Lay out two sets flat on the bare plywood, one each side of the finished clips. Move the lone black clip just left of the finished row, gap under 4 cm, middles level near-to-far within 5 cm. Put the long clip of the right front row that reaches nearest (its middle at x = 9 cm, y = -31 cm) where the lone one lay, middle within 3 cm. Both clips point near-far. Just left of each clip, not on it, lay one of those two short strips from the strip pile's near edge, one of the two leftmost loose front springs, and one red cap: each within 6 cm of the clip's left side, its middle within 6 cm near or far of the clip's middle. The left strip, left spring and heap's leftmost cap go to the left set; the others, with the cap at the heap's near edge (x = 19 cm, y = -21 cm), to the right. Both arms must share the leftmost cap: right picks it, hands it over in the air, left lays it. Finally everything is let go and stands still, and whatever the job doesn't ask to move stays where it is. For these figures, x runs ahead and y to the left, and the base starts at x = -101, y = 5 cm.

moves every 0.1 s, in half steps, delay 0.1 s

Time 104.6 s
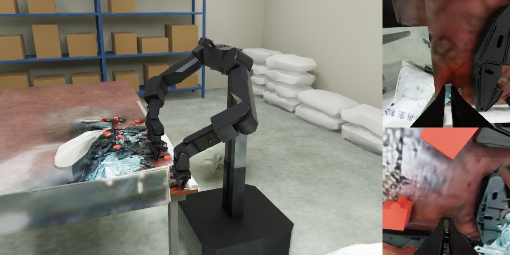C520 R452696662497600497418496443005e446604726 L488696588500600504471496596008e550602578

L494494498
L494494498
L494494498
L496496499
hold
hold
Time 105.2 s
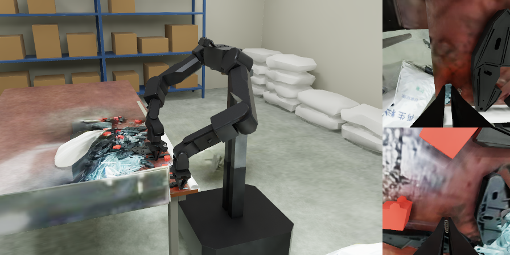C520 R452696662497600497418496443005e446604726 L488696588500600504471496596008e550602578

hold
R500500500500502500514 L500498500500498500514
R500500500500502500508 L500498500500498500508
hold
hold
hold
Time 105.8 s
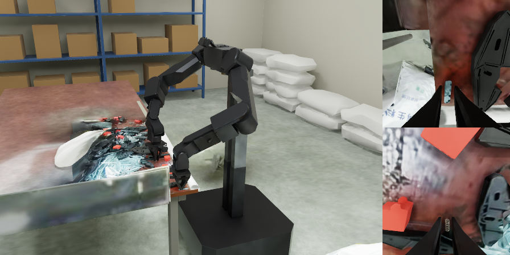C520 R452696662497600497418496443013e446604726 L487695588499600504471496596016e550601578

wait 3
R500492500 L499492502
R498486499 L499486502
R498480499 L498476499
R496476499 L498466499
R501456496 L497456503
R497436497 L504448495
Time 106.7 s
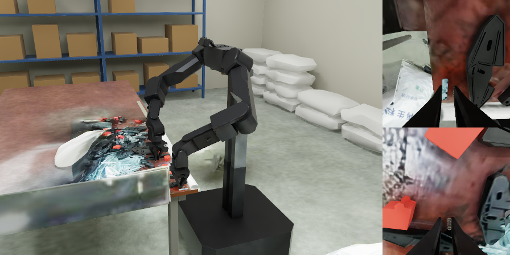C520 R453694662498600500418498443013e445604727 L487692589500600504471496596016e550601578

R491448497 L505460491
R491470497 L502478494
R497488501 L504490499
R499490504 L506492500
R497490503 L504492499
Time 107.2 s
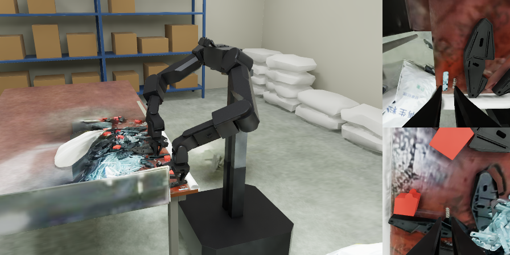C520 R453689662497600498418497443013e444601728 L486688588499600504471496596016e552598577

R497490503 L504492499
R495492502 L506494496
R494492500 L504496495
R496492499 L503498499
R496494499
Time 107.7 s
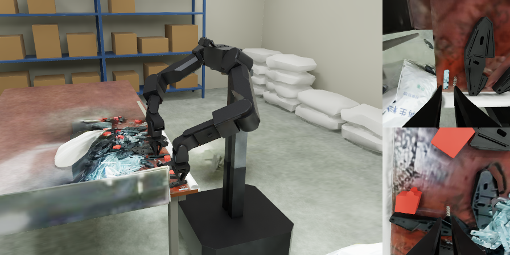C520 R452688662497600498418496443013e443601729 L487687588499600504471496596016e552597577

hold
hold
hold
R477482511500500500527 L487488514500500500507
R454466522500500500527 L473476529500500500507
R433454528501500503516 L457470544
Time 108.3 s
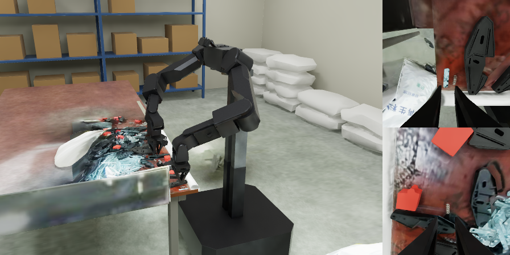C520 R451686663498600498418497442030e442600730 L487686588500600503469497595020e551597577

R454468518 L465482539
R459476515500508500500 L460494549504506501500
R455478525499512497500 L459498551505504498500
R431472533499516502500 L448498558
R427476532499526502500 L446502564504502499500
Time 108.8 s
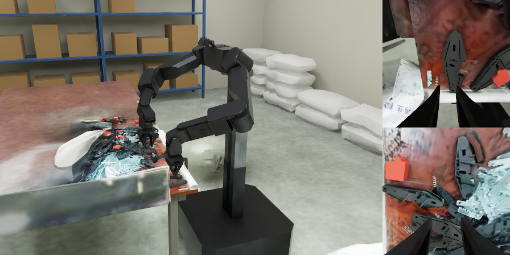C520 R439678669498600498416497446039e438593736 L479681596501600505469495595022e546599578

R438490525497532501500 L446506564506500496500
R459502520498526499500e499512527 L452506553
R462506525501528498500 L452506547
R460510524499534497500 L455508544502498494500
R472518526501526498500 L458508543
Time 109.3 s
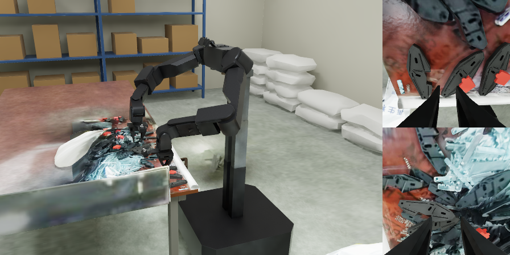C520 R426673673496600495406495467039e436591744 L468680609503600509469493595022e534605583

R471518528501526496500 L449508548503498497500
R465516528499532496500 L451508549
R467516527501528498500 L456508542501500496500
R466518531501528498500 L453506549503500497500e436500531
R467518529501532496500 L453508545502496494500e433496534
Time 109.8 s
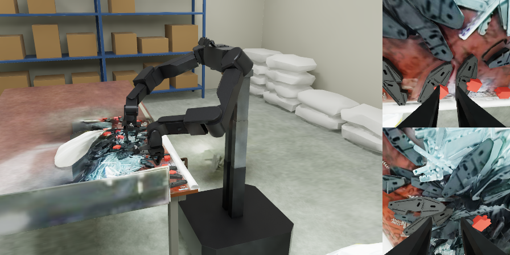C520 R417673677496600494401495490039e436592749 L457681621505599512468490594022e522608589

R472516526501528496500 L455506539
R467516527501528498500 L454508548501500496500
R464518530499532496500 L456510548502498494500
R471518528501526496500 L456508542
R468518531501528496500 L454504548501498496500e439492542
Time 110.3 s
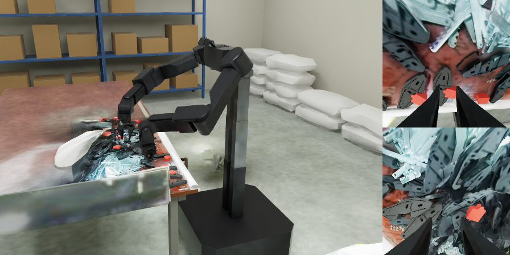C520 R407673682495600493401496516039e436593752 L445681633507599515467488594022e508608597

R466518531501532496500 L454508548503498492500e436488545
R469518529501528496500 L455504537
R468518531501528496500e507522509 L453506543499498497500
R466518531501530498500e508522507 L460512543502496494500
R471522528501528498500 L461510539
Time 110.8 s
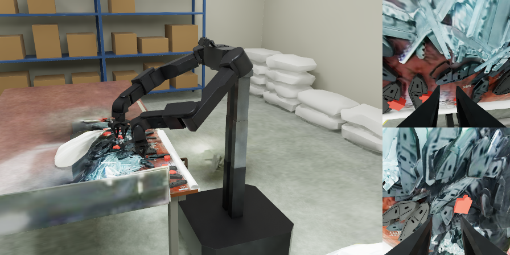C520 R400673686495600492407498536039e436594753 L437681643510598517466487593022e497607606

R476528528501524496500 L469518528
R477534524501522496500 L480526514e472494533
R482538521501520496500 L489530509e476494528
R494534511501516496500 L490522503
R506532500501508496500 L492516506
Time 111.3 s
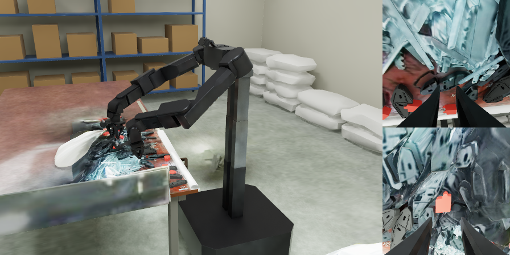C520 R391676692493600493415498553039e437596753 L432685648511598519464486592022e491607613

R512532496 L496516505
R514534496 L499516502
R515536501 L501518504
R513534500 L502520507
R512532502 L501518509
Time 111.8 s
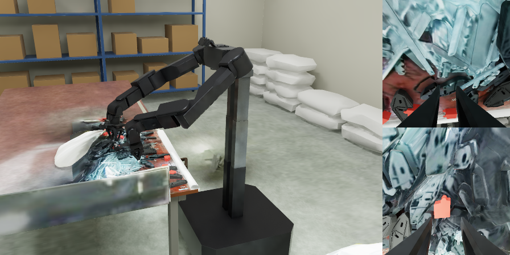C520 R391679691494599492417499555039e438598751 L430687647510598518464487592022e490607614

R513528500 L502516507
R515522501 L504514508
R515520501 L506512508e492498510
R515520501 L506512508
R515520499 L505510504
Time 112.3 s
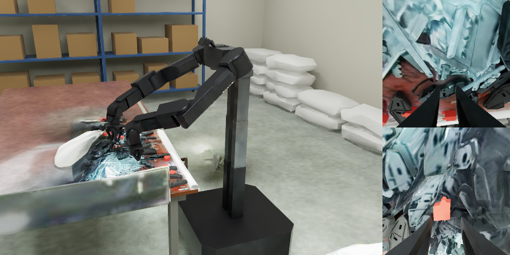C520 R391680691494599492417499556039e438598750 L431689648511598519464487593022e489608615

R515520501 L499504502
R511516499 L499502504
R503506499
hold
hold
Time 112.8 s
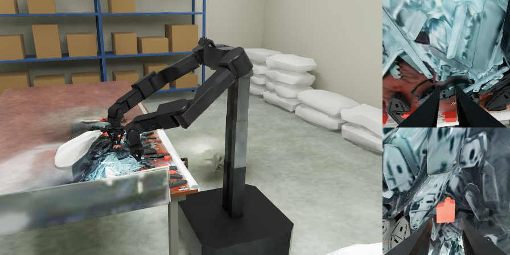C520 R392683691495600492417500556039e439600749 L430689648511598517464488593022e489608616

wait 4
R499502502 L502504501501502498500
R501506503500502500500 L504508501501504498500
R501510503 L504512499501506498500
R506514502500504500500 L506512500501508498500
R505516504 L505514498501506498500
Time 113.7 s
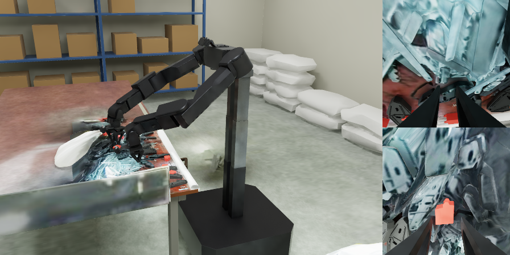C520 R392684691494600492418500557039e439600749 L430691648512598517469487594022e488608617

R508516503501502498500 L506514500500506500500
R503514503 L507516498
R504514501 L508520501
R505516504 L508520501
R505516504 L508520501
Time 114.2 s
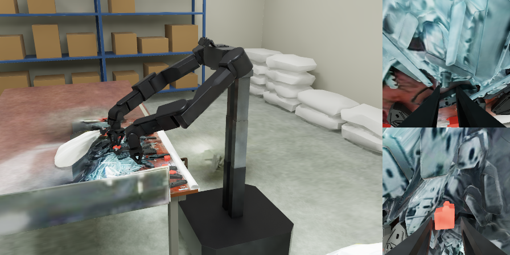C520 R392686691494600492419500558039e439601748 L430693648512598518471486595022e488609618

R505516504 L506518500
R503514503 L506520500
R503510503 L506514500
R505508504 L508510501
R505506504 L506506500
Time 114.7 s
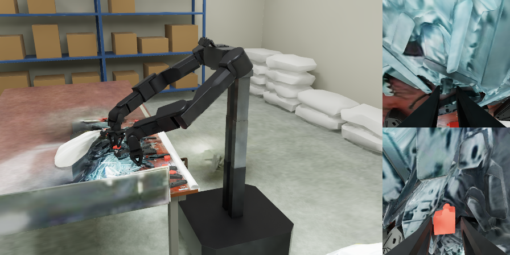C520 R392688691494600492419500558039e440602746 L431696649513598518471486595022e488610620

R506506502 L506506500
R504504501 L506506500
R503504503 L506504500
R504502501 L504504499
R502502501
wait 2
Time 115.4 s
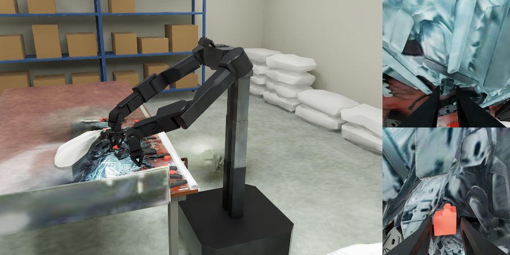C520 R393689691495600493419500558039e440602746 L431696649513598518471487595022e488610620

hold
R500498500500500500495 L503500499498498499495
R500498500500500500495 L503500499498498499495
R500498500500500500492 L502500501500500500492
R500498500500500500492 L501500503503502499492
R500498500500500500492 L501500503503500499493
R500498500500500500492 L503500499500498500494
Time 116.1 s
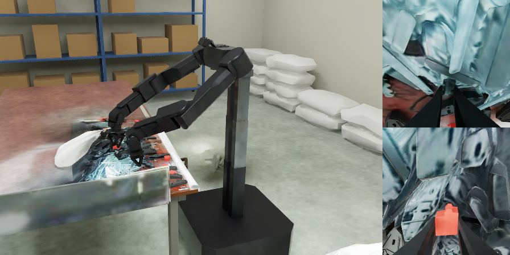C520 R393689691495600493419500558029e440602746 L431697648513598517471487595015e488610620

R500498500500500500495 L502498501500500500495
R500498500500500500495 L502500501500500500495
R500498500498500499506 L502500501501500498506
hold
hold
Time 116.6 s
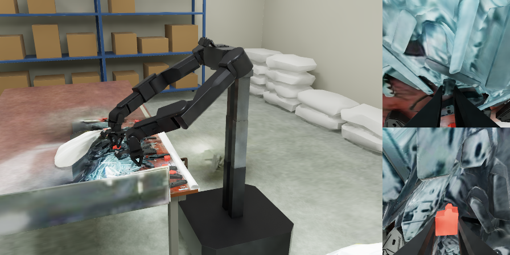C520 R393689691495600493419500558029e440602746 L431697648513598517471487595015e488610620

hold
R499490502 L496496499
R500482500 L494492498
R500474500 L492488497
R496466501 L491484495
R494448498 L489478496
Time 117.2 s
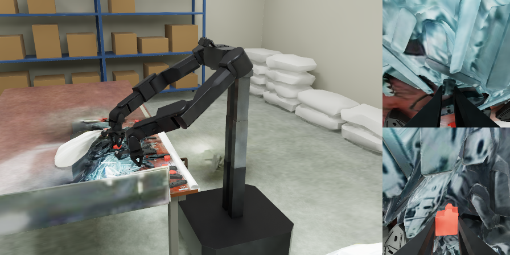C520 R394688692495600494418500558029e440602748 L431697648514597517471487595015e488610620

R493430495 L487474495
R498420487496508501500 L484468497
R506422483499518497500 L485464495
R524444481498522493500 L481450500500502506500
R530462481499524491500 L479438499500502506500
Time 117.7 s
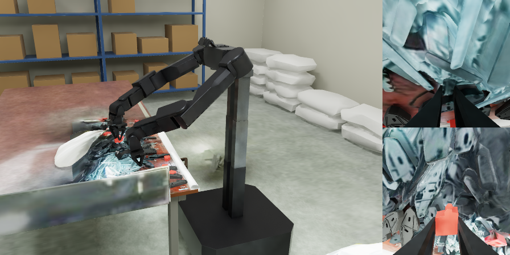C520 R396678693499600498426500567029e438599754 L432695649516597517469488594015e488610619

R530472487499524489500 L491432495500504506500
R529476489501526490500 L501430496500502506500
R534482488501526490500 L526442511500504506500
R539486484500524487500 L542454525500506506500
R541488485501524485500e497490490 L555466536501508504500
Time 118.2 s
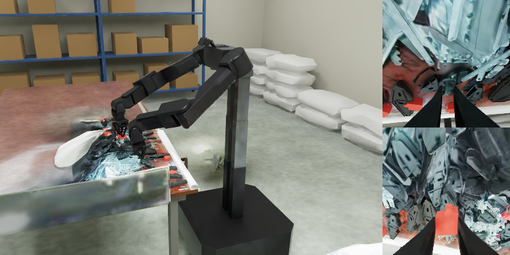C520 R402673692506600501446503584029e438599754 L436686650515598516468490594015e491607613

R541486480500526487500e494482485 L562478536499506504500e522496472
R533482484505522493500 L569488534497506501500e521500477
R527470476503522492500 L569484532498506499500
R529470476501522490500 L563490532
R532472475501524490500 L561498532499506502500
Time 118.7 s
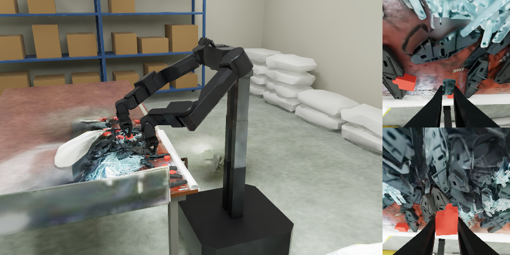C520 R413673692520598503473503596029e438599752 L453684659515598513468492594015e496609608

R518476479498512495500e489470488 L536496517
R520480479498512495500e489466488 L518510508
R511474493505516498500 L503520497
R513478488501512496500 L508520496
R519482483499512496500 L500518494
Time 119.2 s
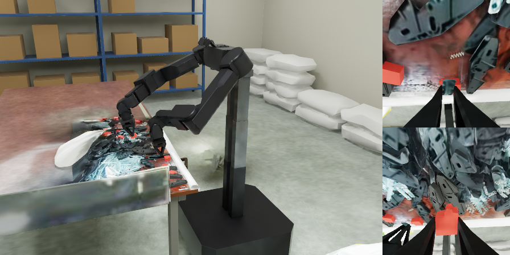C520 R417671691526597501489502599029e437597750 L460688663516598513471493595015e499613608

R521482482500514494500 L488514492
R521482482498510493500e493478489 L489514490
R517482482498508495500e493472491 L490510492
R503478492501506503500 L489506494
R505476487500510500500 L491510495
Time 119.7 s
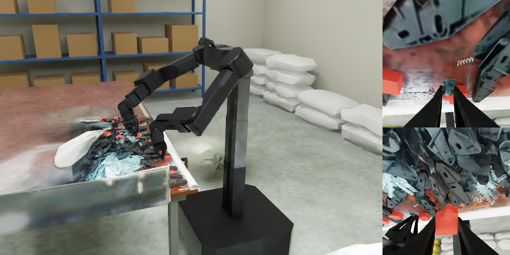C520 R422670690531595499503500600029e437596749 L460693661516598512470493595015e500615609

R515482486499510496500 L495512496
R516484484498510495500 L499514497
R514484484497506497500e496486494 L496506499
R512488485e496486494 L487494500
R501488492 L487490502
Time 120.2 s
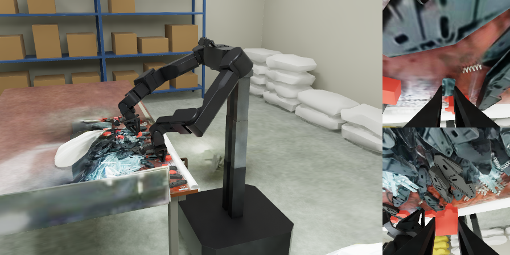C520 R426669689536593496512499599029e437595749 L461696660516598512469493595015e501617610

R493484491 L487490502
R495484490 L489490502
R494484492 L490490499
R497486490 L490492499
R499492496 L494494500
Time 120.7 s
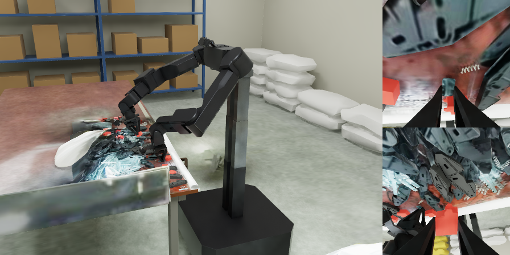C520 R425668688535594496511500599029e437594749 L461696661516598512470493595015e501617610

L496496499
L496496499
L496496499
L496496499
L496496499
L498496499
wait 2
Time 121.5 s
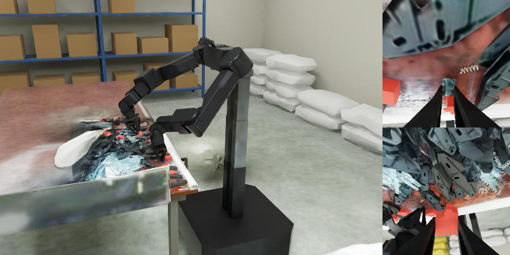C520 R425667687534594496510500599029e437594748 L460696661516598512470493595015e501617610

hold
L500498500498500499514
L500498500498500499508
hold
hold
hold
